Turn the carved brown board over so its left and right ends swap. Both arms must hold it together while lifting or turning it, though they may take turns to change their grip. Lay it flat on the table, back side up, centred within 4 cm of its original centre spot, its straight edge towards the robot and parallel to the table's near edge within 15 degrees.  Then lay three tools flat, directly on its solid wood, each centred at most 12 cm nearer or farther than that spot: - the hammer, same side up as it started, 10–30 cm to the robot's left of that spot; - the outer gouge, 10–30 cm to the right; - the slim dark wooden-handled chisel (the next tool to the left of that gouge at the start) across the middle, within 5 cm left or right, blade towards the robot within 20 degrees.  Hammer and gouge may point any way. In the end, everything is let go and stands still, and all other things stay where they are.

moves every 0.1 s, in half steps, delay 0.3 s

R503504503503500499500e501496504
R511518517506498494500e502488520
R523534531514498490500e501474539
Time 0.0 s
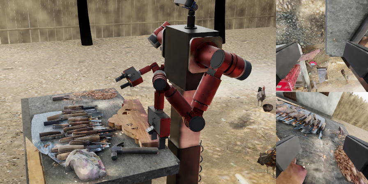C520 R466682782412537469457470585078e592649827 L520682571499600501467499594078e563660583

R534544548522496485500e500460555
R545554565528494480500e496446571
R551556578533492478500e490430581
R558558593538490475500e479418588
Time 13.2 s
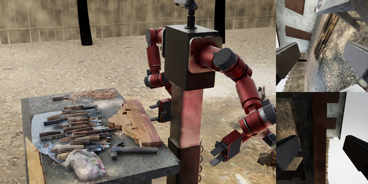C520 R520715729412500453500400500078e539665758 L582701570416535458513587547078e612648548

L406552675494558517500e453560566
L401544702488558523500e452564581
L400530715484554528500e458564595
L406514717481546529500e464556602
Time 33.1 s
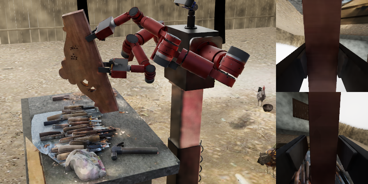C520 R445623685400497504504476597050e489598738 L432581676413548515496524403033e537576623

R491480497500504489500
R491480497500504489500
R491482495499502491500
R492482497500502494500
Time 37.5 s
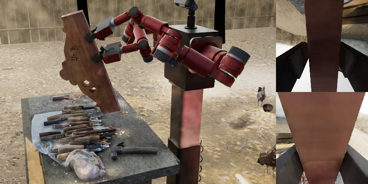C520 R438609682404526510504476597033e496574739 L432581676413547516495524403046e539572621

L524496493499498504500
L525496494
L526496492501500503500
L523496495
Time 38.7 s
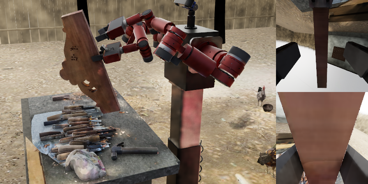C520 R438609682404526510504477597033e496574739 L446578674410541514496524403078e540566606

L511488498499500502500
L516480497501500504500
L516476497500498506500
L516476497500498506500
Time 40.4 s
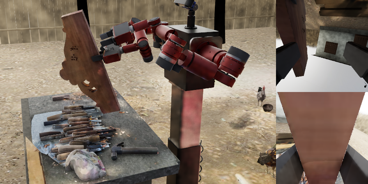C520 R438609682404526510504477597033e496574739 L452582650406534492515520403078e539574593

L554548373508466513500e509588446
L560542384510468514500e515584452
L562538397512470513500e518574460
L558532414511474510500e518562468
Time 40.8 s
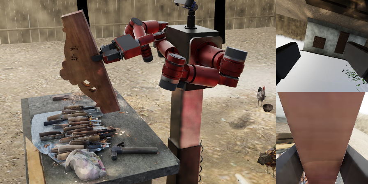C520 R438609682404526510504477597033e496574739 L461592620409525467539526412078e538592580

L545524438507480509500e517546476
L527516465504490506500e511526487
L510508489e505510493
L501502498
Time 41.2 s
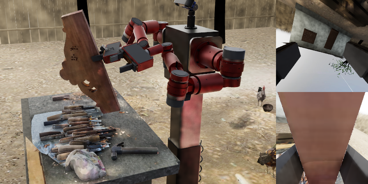C520 R438609682404526510504477597033e496574739 L474598599416519450554537424078e541606573

L500500500
hold
hold
L495506502e499504504
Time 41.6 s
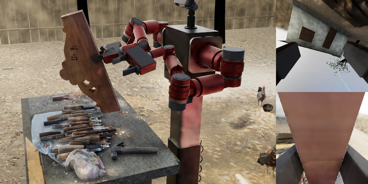C520 R438609682404526510504477597033e496574739 L476600596417518448555539426078e542610571

L482522515499498502500e492516516
L467542533499496504500e485530535
L454560552495498507500e484546552
L451574572492500510500e485558565
L455586592487504512500e487566578
L464588614483510517500e496572588
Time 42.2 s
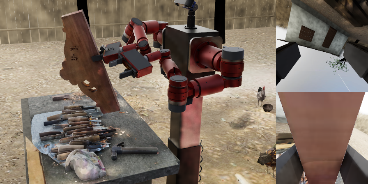C520 R438609682404526510504477597033e496574739 L470605601417515446555540427078e541614577

L477584636480516520500e504574597
L493576657479522522500e514572603
L513566672479528524500e523566604
L531552681481534525500e530556600
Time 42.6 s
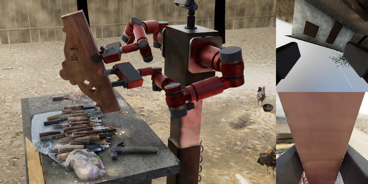C520 R438609682404526510504477597033e496574739 L461622623414498449546539420078e539628594

L545538677482534526500e535546593
L553526663483532524500e536536585
L553516638487530519500e532526566
L546510603491522514500e525518549
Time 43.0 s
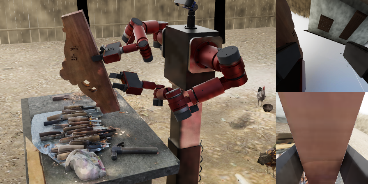C520 R438609682404526510504477597033e496574739 L465634660408473472519532407078e544641614

L528504559495512509500e516510531
L512502521e507504511
L503502503
hold
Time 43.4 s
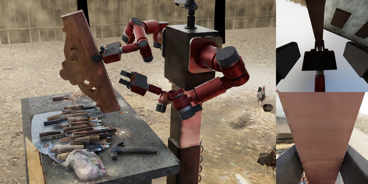C520 R438609682404526510504477597033e496574739 L474637686409459493497524403078e550646627

hold
hold
L492510504499500496474
L485520505500502494474
L485522505500502494490
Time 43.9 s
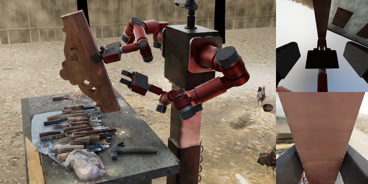C520 R438609682404526510504477597033e496574739 L475637688409458494495524403078e550647629

L485522505499502491500
L487522506499502491500
L488518504
L488518504499502496500
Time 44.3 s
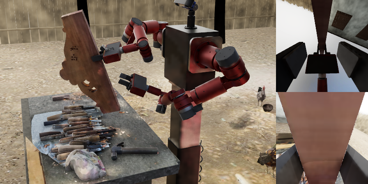C520 R438609682404526510504477597033e496574739 L472641689407463495495524403054e551647629

Re510490497 L487520506500502494500
Re510490497 L485522505500500494500
R500496500 L485522505499502491500
L485522505499502491500
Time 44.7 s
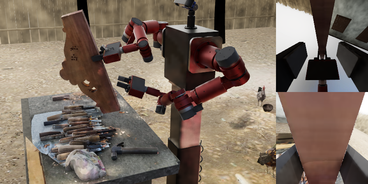C520 R438609682404526510504477597033e496574739 L470646690406467497495524403053e551647630

L488518504
L489518507499502496500
L487522506500502494500
L485522505500502494500
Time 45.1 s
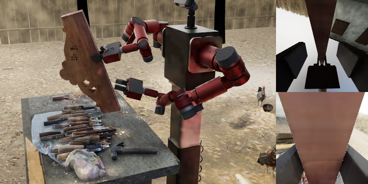C520 R438609682404526510504477597033e497573739 L466651691404472498496523403053e552648631

L485522505499502491500
L485520505499502491500
L488516504
L488518504499500496500
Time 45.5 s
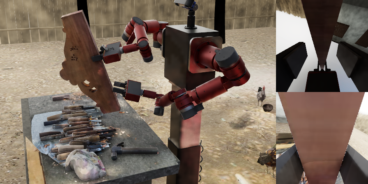C520 R438609682404526510504477597033e497573739 L463655693403477499495523403053e553648633

L487522506500502494500
L487522508500502494500
L485522505498500493500
L487520506500502494500
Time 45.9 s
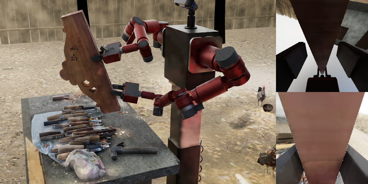C520 R438609682404526510504477597033e497573739 L460660694402482501495523403053e554648635

L490518505500502494500
L495508502499500496460
L497500501500500500460
L500500500500500500465
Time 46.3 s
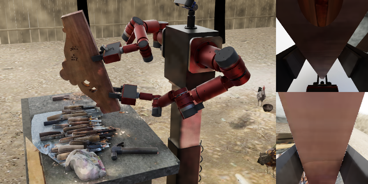C520 R438609682404526510504477597033e497573739 L457665695401488502495523403053e555648637

L500500500500500500468
L500500500500500500468
L500500500500500500468
R503496510490498503490 L495502490488498504490
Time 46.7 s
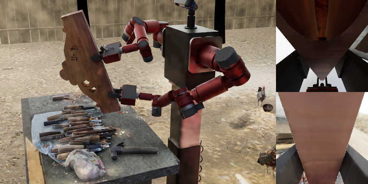C520 R438609683404526511505477597033e496573739 L457665695401489502495524403033e555648637

R506492519478494507490 L491502478476496507490
R503490520479494505490 L491502478476496507490
R503494520479496505490 L491500478478494507490
R505496521478494507490 L492500476476494507490
R503498520479494505490e489478526 L493502476476494507490
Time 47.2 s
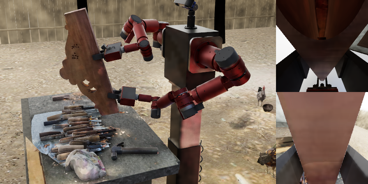C520 R438608685403523506503487599033e494570743 L456666692401486501497513401033e555648636

R504500518479494505490e490480522 L494500475476494507490
R506500519479494505490 L496498475476494507490
R506502519479494505490 L496498475477494505490
R507504517479494505490 L497500473477494505490
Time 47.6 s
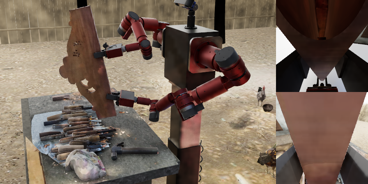C520 R440607689402519498499504600033e490566749 L454666687402481500501496400033e554649635

R507508517479494505490 L497500471476494507490
R507510517479494505490 L499498472476492507490
R507512515480492503490 L501498473477492505490
R507514515478492503490 L503498473477492505490
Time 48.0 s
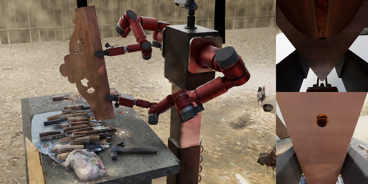C520 R441607693401513490493521597033e487565753 L453666681403477499506479402033e553649632

R507514515480492503490 L503498473477492505490
R510518514480492503490 L507498473477492505490
R510520514480492503490 L509498474477492505490
R510520514480492503490 L509498474477492505490
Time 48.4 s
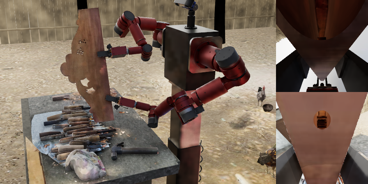C520 R443609696402507483487537592033e483567756 L454666675404473497513463408032e552650628

R506514508489496502490 L505500485487496502490
R506516506489496500490 L507500486487496502490
R510520508482492502490 L512498479482492504490
R511524510480492502490 L512500477478490503490
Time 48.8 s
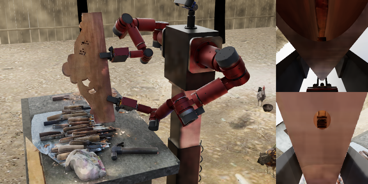C520 R445612699403501476480550584033e480571757 L456665670405469496519450416033e551650623

R507520509487494500490 L510500484485494501490
R506520506487494500490 L511500487487494502490
R510522508484494503490 L516500484482492502490
R512526508483494500490 L517500483482494502490
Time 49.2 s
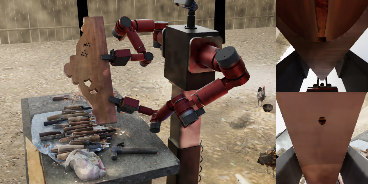C520 R447616701404496472475560576033e479576757 L458665666406467495525440424033e551651620

R511526506485494501490 L516500484482494502490
R511526506487494502490 L517502487485492501490
R513526507487492500490 L519502488485494501490
R513528507487492500490 L519502488485494501490
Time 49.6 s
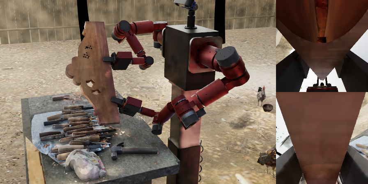C520 R449620702406491468471568567033e477582756 L462665663406465495529432432033e551651616

R513528507487494500490e491544501 L517504487485494501490
R511524506490496499490 L516504491489494500490
R509524505490496499490 L515504493490494499490
R511526504489494500490 L519504494487494500490
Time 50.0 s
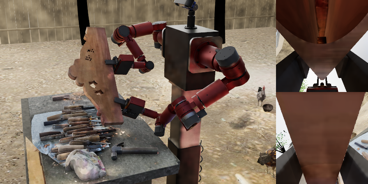C520 R451625703408486464467575558033e476589755 L466666660407463494533425442033e551652613

R513528505489494500490 L520504492487494500490
R513528505490496499490 L522506493489496500490
R513526505492496499490 L521506495489496500490
R511524504492494499490 L519504494489496500490
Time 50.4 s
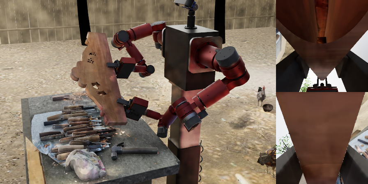C520 R454630705409483462464579549033e475596755 L470667658407463493535421450033e551653611

R511526504492496499490 L518506496490496499490
R513526505492498499490 L520508497490496499490
R513526505492496499490 L520508497492496499490e513512494
R513526505492496499490 L520508498490496499490e513512494
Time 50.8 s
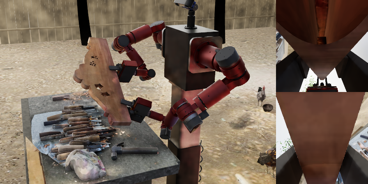C520 R456635705411480460463583542033e475603755 L475668657408462493537417458033e552654610

R513528505492496497490 L522508497492496499490
R514526503494496498490 L520508497492496499490
R511522504494498500490 L518506498492496499490
R513522505494498500490 L517508500492496499490
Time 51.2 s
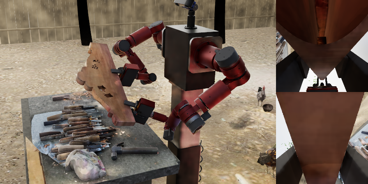C520 R459640706412478459462586534033e477610754 L479669656408463493537414465033e554655608

R513526505494498498490 L519510500492498497490
R514526503494498498490 L519510500492498497490
R516524503494498498490 L519510500494496498490
R515526505494496498490 L521510501494496498490
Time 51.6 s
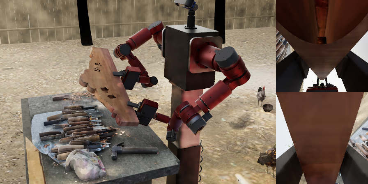C520 R462645707412476458462588528033e478616754 L483671656407463493537412471033e555657608

R513526505494496498490 L521508501492498499490
R511520504 L516508502494498500490
R513520505496500499490 L516508502494498498490
R515524505494498498490 L518510502494498498490
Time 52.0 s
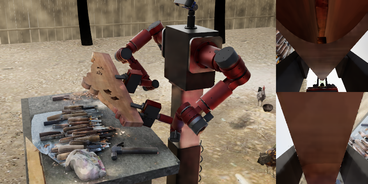C520 R465650708413475457463590523033e480623754 L488673656407464493537410477033e557658608

R516526503497498497490 L518510502494498498490
R516524503497498497490 L518510502495498496490
R515524505494498498490e509534510 L518510502494498498490
R515526505496500499490e511536512 L520512503494498498490
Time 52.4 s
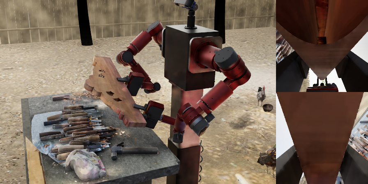C520 R468655709413475457464591519033e482628755 L491675656407465493536409481033e558659608

R513524505497500497490 L516510502
R513520505497500497490 L516510502496500499490
R515522505 L518510504494500498490
R515524505497500497490 L518512504495498496490
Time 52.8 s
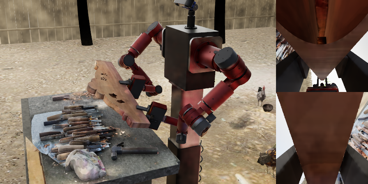C520 R471659710414474457465593515033e484634756 L495677657406466493534407485033e560661609

R515524505497500497490 L518512504495498496490
R515524505497500497490 L518512504
R515524505497498497490 L518512502495500496490
R515522505 L516510503
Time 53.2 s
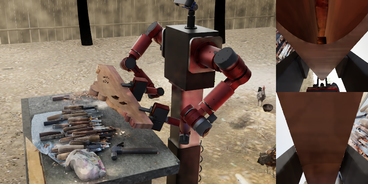C520 R474664711413475457467594512033e486639757 L499680657406468493533406488032e562662609

R515522505499500497490 L516510503497500497490
R515522505498502495490 L518512504
R517522506e514528514 L518514504497500497490
R517524506497500497490e514530515 L518512504
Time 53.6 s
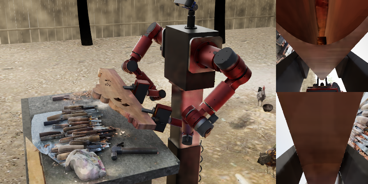C520 R477669712413476457469595509033e489643758 L503682658405470494530405491033e563663609

R516526508 L515512505495500496490
R517524506498500495490 L517512506
R515520505 L516510503497500497490
R515520505499502497490 L514510503
